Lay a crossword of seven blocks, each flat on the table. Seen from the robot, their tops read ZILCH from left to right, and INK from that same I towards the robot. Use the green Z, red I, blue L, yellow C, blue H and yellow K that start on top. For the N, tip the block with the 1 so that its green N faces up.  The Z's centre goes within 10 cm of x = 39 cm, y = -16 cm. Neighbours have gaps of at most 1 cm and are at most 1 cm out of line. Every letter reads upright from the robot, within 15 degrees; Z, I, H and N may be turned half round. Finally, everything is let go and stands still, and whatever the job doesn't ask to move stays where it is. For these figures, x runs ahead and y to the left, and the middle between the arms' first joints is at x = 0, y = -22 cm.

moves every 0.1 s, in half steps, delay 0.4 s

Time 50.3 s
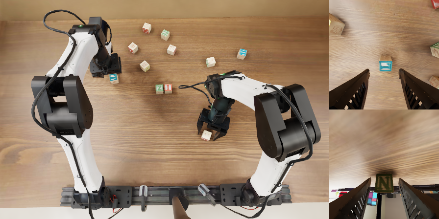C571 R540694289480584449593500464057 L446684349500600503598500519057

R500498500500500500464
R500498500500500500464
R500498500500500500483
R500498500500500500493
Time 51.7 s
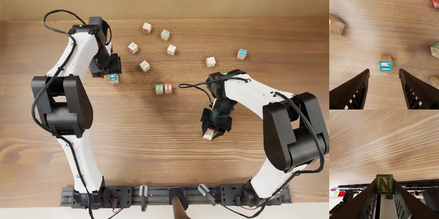C571 R539685289479588458594506466029 L446684349500600503598500519057

R481482544546498483490
R482486547546498483490
R482486549546500483490
R484488549546500483490
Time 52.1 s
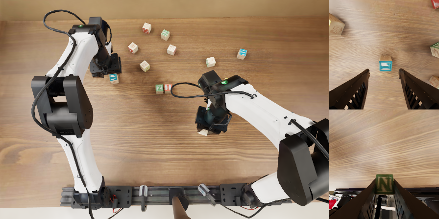C571 R533680293484597483596511475029 L446684349500600503598500519057

R483490551546500483490
R485490552547500481490
R485488552547500481490
R484490554548500483490
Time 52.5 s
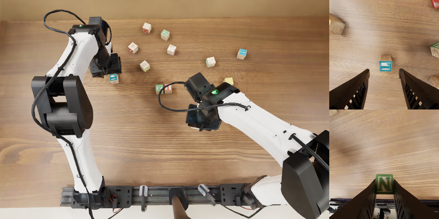C571 R527679299489599503597512481029 L446684349500600503598500519057

R486492555548500483490
R486496553546500483490
R487500551545500480490
R488506549543500479490
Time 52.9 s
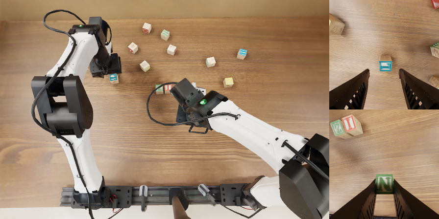C571 R519678307492595529599512488029 L446684349500600503598500519057

R491512548542500478490
R490512550542498478490
R490514550542496477490
R491516546542496477490
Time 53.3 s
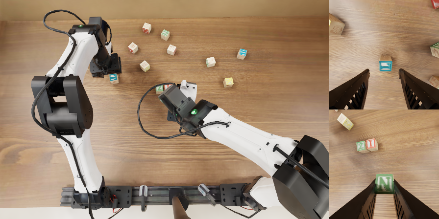C571 R513677313492587548599513493029 L446684349500600503598500519057

R496524540541496476490
R500528537539496473490
R508534527538496472490
R516534518536496472490
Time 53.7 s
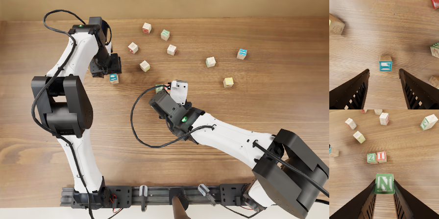C571 R506678321491574567599513499029 L446684349500600503598500519057

R525538508522498474490
R526538505510502476490
R522532505506504481490
R515526506504504486490
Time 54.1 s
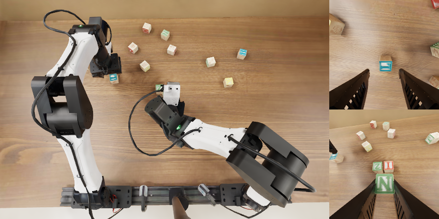C571 R502682326490558581599510506029 L446684349500600503598500519057

R516526504503504488490
R514518504504504491490
R514518504504504491490
R514520504502504490490
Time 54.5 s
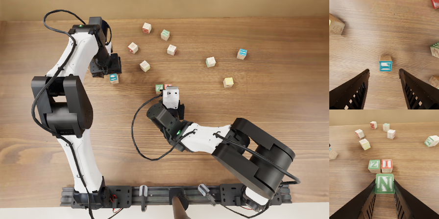C571 R504687326492556583600503507029 L446684349500600503598500519057

R514524504502504490490
R514518504502504490490
R514512504504504491490
R514508504503504493490
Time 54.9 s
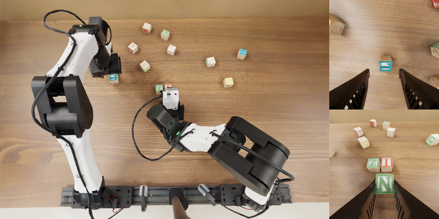C571 R504689326493556583600503507029 L446684349500600503598500519057

R514508504503504493490
R514508504503504493490
R514508504503504493490
R512506503503504493490
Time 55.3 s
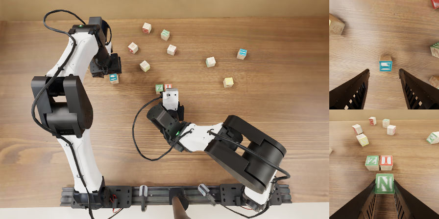C571 R504690326493556582600502507029 L446684349500600503598500519057

R509504504502504494490
R506500502
hold
hold
